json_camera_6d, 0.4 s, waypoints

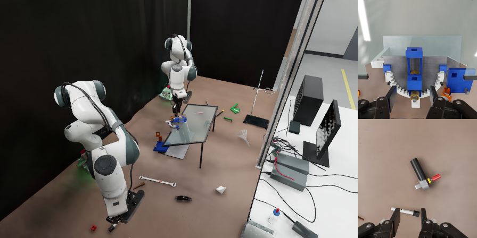R -234 410 861, -1 77 64, -45 57 -69, 36. L -10 -42 1484, -1 80 60, -34 56 -76, 56. Camera 1122, 0 -80 -60
{"right": {"position": [-0.234, 0.410, 0.861], "rotation": [0.891, 0.301, -0.340, -0.453, 0.568, -0.687], "gripper": 0.036}, "left": {"position": [-0.010, -0.042, 1.484], "rotation": [0.942, 0.206, -0.265, -0.335, 0.561, -0.757], "gripper": 0.056}}

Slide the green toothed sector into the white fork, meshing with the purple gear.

{"right": {"position": [-0.234, 0.410, 0.861], "rotation": [0.891, 0.302, -0.339, -0.454, 0.567, -0.687], "gripper": 0.035}, "left": {"position": [0.091, -0.125, 1.563], "rotation": [0.993, 0.096, -0.072, -0.114, 0.581, -0.806], "gripper": 0.042}}
